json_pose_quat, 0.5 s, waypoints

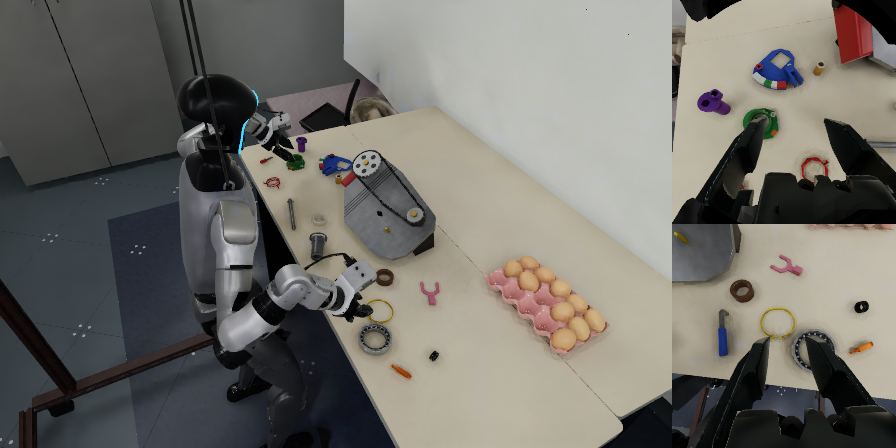R 216 -265 81, 70 14 -70, 17 -99 -3, 38. L 251 333 83, 69 -18 -70, -24 -97 1, 66. Camera -68 -805 863, 28 68 -67, 93 -38 0
{"right": {"position": [0.216, -0.265, 0.081], "rotation": [0.046, -0.918, -0.072, -0.387], "gripper": 0.038}, "left": {"position": [0.251, 0.333, 0.083], "rotation": [0.052, 0.916, -0.107, 0.384], "gripper": 0.066}}

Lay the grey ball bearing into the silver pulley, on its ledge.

{"right": {"position": [0.235, -0.243, 0.041], "rotation": [0.033, -0.925, -0.055, -0.374], "gripper": 0.037}}
